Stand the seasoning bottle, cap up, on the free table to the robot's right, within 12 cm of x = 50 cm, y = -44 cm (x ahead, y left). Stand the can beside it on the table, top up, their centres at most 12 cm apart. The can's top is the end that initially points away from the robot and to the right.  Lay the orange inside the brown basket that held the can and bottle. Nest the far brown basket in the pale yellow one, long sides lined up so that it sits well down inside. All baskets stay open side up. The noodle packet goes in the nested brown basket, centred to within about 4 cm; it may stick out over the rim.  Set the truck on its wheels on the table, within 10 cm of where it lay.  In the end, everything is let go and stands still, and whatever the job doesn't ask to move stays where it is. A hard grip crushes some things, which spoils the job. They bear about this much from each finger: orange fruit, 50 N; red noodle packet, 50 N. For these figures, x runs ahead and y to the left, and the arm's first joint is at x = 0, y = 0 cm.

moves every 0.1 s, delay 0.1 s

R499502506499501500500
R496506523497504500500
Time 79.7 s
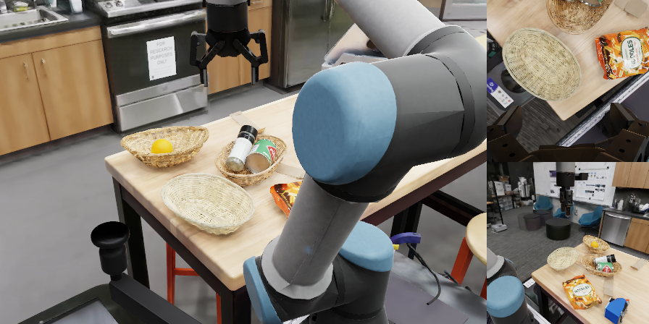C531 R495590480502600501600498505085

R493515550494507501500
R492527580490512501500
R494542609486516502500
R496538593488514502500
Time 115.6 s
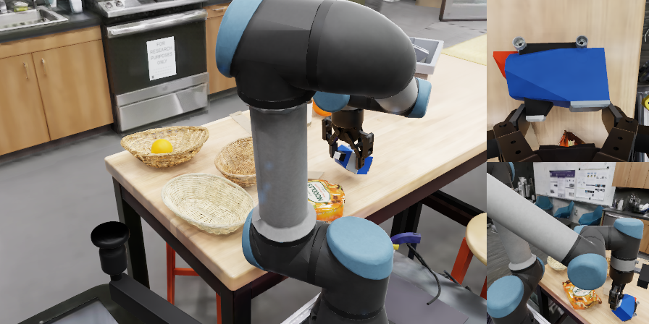C531 R566655519507600504567499426069

R506487512478494525490
R505490509483495519490
R503493507489497513490
R502496504494498507490
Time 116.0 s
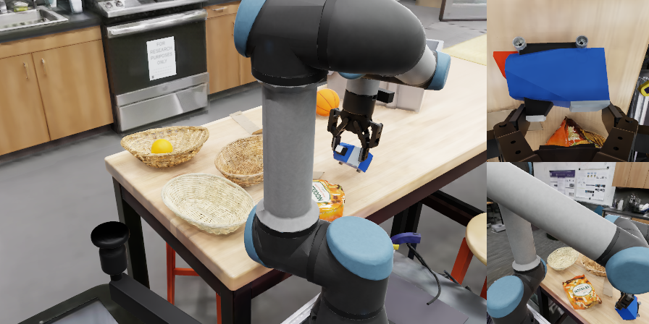C531 R567652521487598487571499429069

R501499503497499503490
R501500502
R501501502
hold
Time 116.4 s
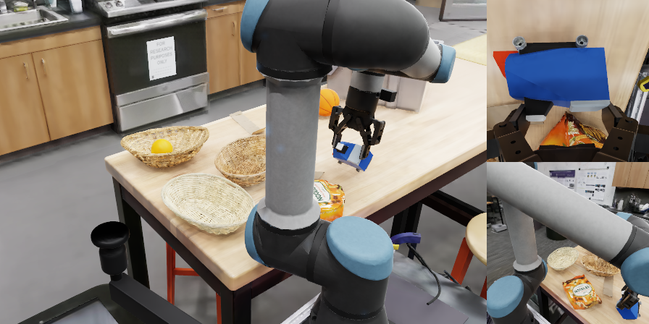C531 R567651522483597483572500430069

hold
hold
hold
hold
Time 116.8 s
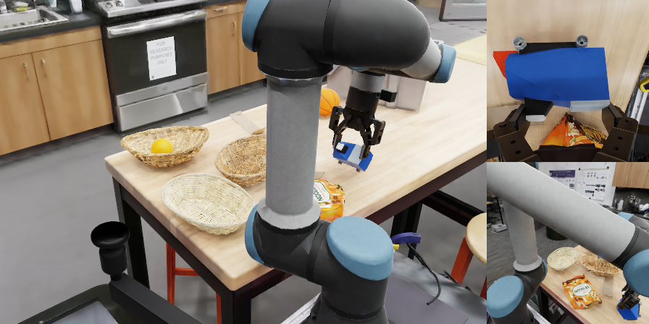C531 R567651523483597482572500430069

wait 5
R500499502494498506490
R502499504488497511490
R504498507482495516490
R506498509478495519490
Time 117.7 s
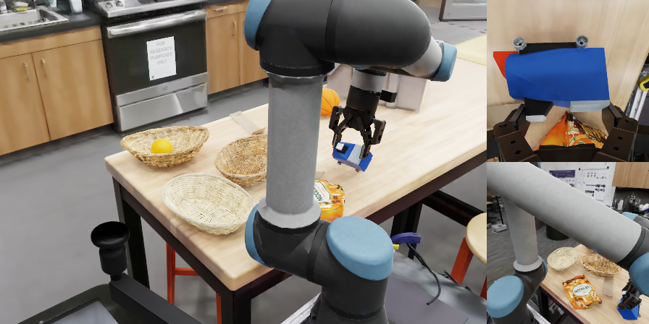C531 R567651523480596478573499431069

R507498511476494520490
R507498512475494521490
R507498512475494521490
R507498512475494522490
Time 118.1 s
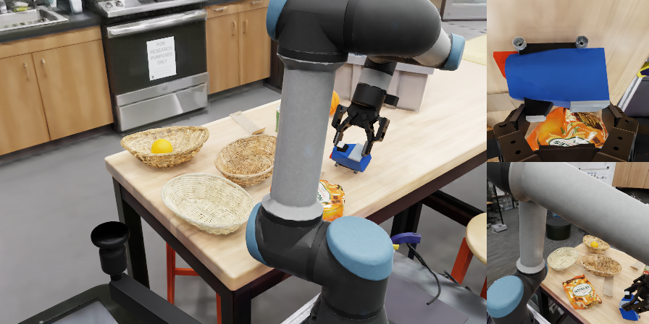C531 R568651525467585459576498435069

R508498512475494522490
R508498511475494522490
R507499510479495518490
R506500508482496515490
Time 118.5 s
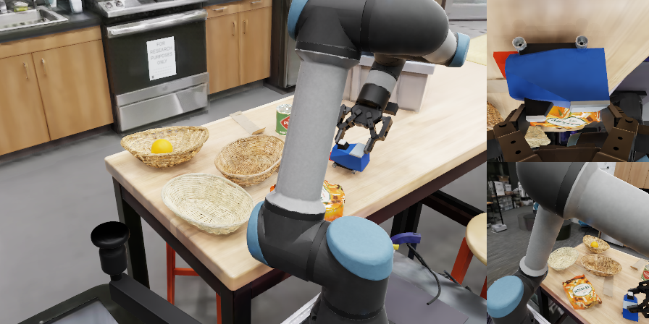C531 R570650528456568441580499440069

R505504507486497512490
R505508507487497510490
R504509505491498507490
R503509504494499505490
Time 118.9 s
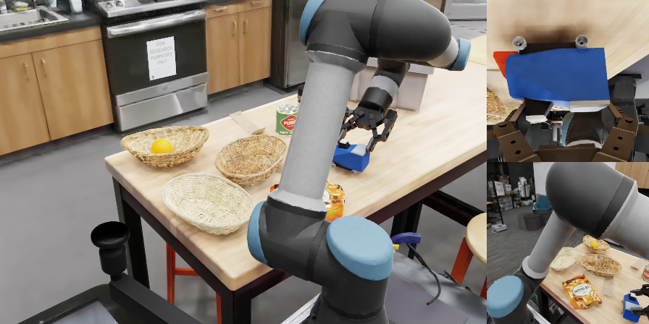C531 R571651529451554432581500442069

R502506503497499503516
R501504502498500501516
R501503501499500501516
R500502501499500500516
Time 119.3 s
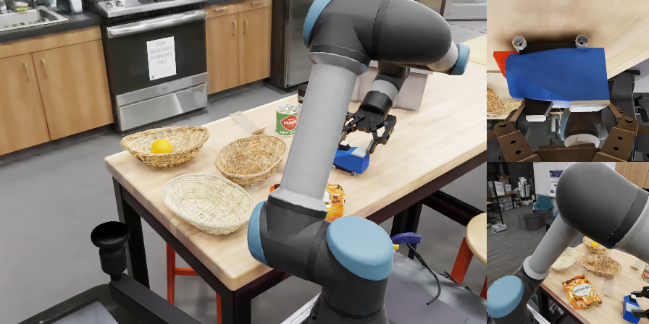C531 R571653530450550429582500443069

R500501501500500500516
hold
hold
hold
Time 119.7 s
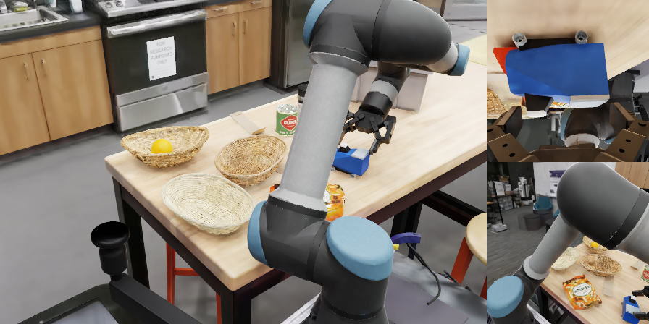C531 R571653530450550429582500443085

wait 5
R501487502
R503473504
R500469505501499500500
R498469505502498500500
R483462505508495498500
R469456505514491496500
